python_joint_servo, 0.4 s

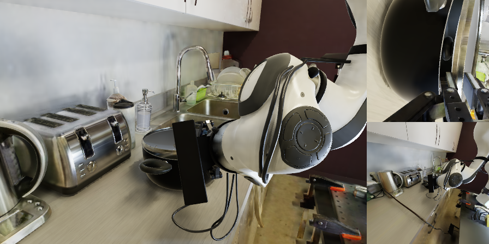R joints 51 13 -12 -136 -76 116 -126, 499 146 136, 59 -66 -46, 31 -34 89, 13. Camera 327 646 396, 38 -87 -33, -92 -40 0
arm.servo_j([0.897, 0.225, -0.215, -2.375, -1.323, 2.030, -2.192])
arm.gripper.move(0.013)

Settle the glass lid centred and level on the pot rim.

arm.servo_j([0.918, 0.260, -0.208, -2.361, -1.345, 1.977, -2.144])
arm.gripper.move(0.000)
